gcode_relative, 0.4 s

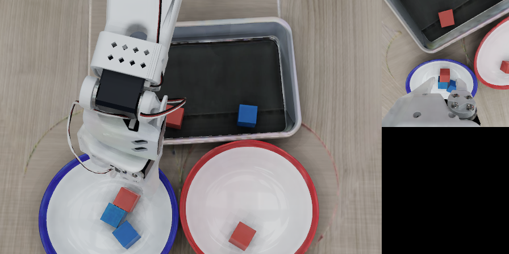R 285 -62 60, 21 -7 -97, 43 90 2, 30. Camera 375 -2 628, -24 0 -97, -1 100 0

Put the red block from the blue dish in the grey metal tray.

G91 G1 X8.5 Y-3.5 Z-4.7 A-0.1 B-0.1 C-0.2 S30.8
